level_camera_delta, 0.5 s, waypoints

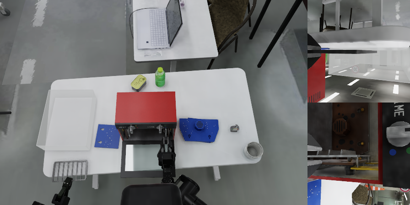R 34 1205 392, -1 18 98, 100 0 1, 16. L -464 1314 220, 25 0 97, 0 -100 1, 5. Camera 1329, -2 89 45, 100 2 0

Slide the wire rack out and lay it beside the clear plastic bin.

R497497508500500500499 L493512501500500500495
